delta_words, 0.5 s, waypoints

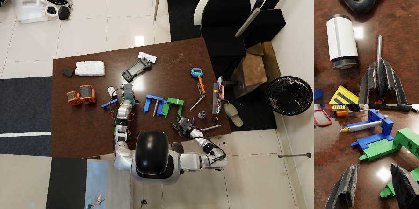R 94 1030 242, -72 25 65, 67 0 74, 45. L -173 1056 407, 7 71 70, 99 1 -10, 6. Camera 1078, -1 95 31, 100 1 0

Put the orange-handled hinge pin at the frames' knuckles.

R right 0 open 1 L right 2 up 60 away 1 ccw 1 tipright 1 close 6
